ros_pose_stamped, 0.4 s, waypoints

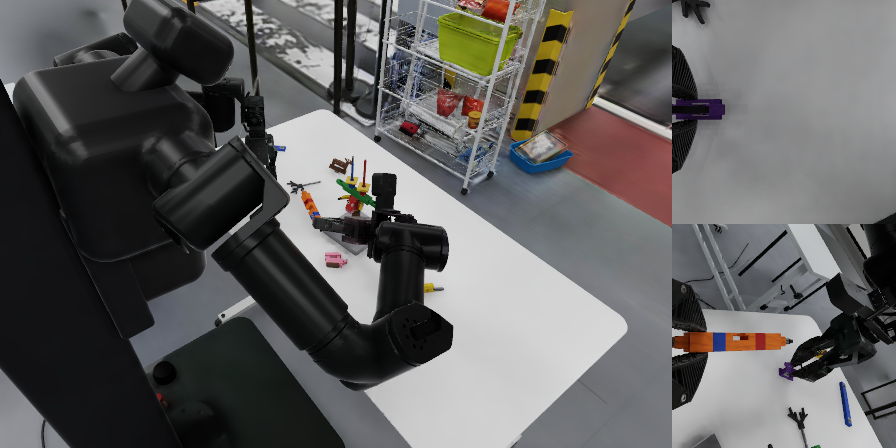R 320 -9 143, -15 91 -40, 88 -6 -47, 16. L 348 304 28, 1 2 -100, -87 50 0, 17. Camera -163 -689 924, 45 57 -69, 79 -61 1
right_pose: {position: {x: 0.3203, y: -0.0088, z: 0.1426}, orientation: {x: -0.689, y: -0.473, z: -0.230, w: 0.499}}
right_gripper: {position: 0.0157}
left_pose: {position: {x: 0.3478, y: 0.3038, z: 0.0282}, orientation: {x: -0.501, y: 0.866, z: 0.005, w: 0.006}}
left_gripper: {position: 0.0170}

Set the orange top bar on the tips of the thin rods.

right_pose: {position: {x: 0.3099, y: -0.0090, z: 0.1682}, orientation: {x: -0.814, y: -0.245, z: -0.276, w: 0.449}}
right_gripper: {position: 0.0000}
left_pose: {position: {x: 0.3488, y: 0.3024, z: 0.0350}, orientation: {x: -0.500, y: 0.866, z: 0.004, w: 0.005}}
left_gripper: {position: 0.0180}
